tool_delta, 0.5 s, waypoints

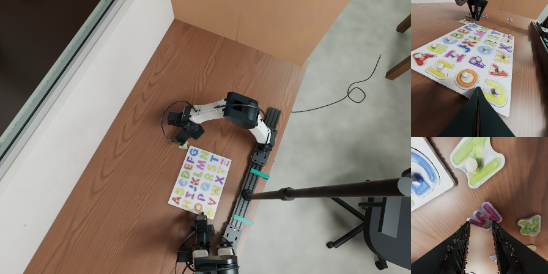R -52 1096 350, 2 100 1, -71 1 71, 37. L -8 1097 -47, 1 47 88, 99 -13 6, 0. Camera 1115, 0 96 29, 100 0 0

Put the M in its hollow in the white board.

R501510498498502504501 L479499500500486499500
